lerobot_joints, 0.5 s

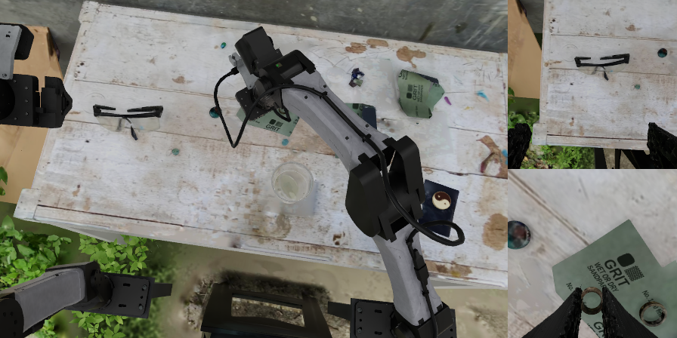R joints 38 140 124 -54 0 0, 438 34 46, 26 21 -94, 62 -79 -1, 18. L joints 12 78 99 -84 6 10, 275 355 302, 45 0 -89, 1 -100 0, 94. Camera 41 9 806, 30 2 -95, 10 -99 1
{"right_j1.pos": 38.0, "right_j2.pos": 140.4, "right_j3.pos": 124.1, "right_j4.pos": -53.9, "right_j5.pos": -0.3, "right_j6.pos": -0.4, "right_grip.pos": 20, "left_j1.pos": 12.4, "left_j2.pos": 77.8, "left_j3.pos": 98.5, "left_j4.pos": -84.4, "left_j5.pos": 5.5, "left_j6.pos": 9.8, "left_grip.pos": 100}

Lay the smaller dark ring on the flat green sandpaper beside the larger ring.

{"right_j1.pos": 37.6, "right_j2.pos": 142.0, "right_j3.pos": 122.6, "right_j4.pos": -50.3, "right_j5.pos": -0.3, "right_j6.pos": -0.9, "right_grip.pos": 17, "left_j1.pos": 12.4, "left_j2.pos": 77.8, "left_j3.pos": 98.5, "left_j4.pos": -84.4, "left_j5.pos": 5.5, "left_j6.pos": 9.8, "left_grip.pos": 100}
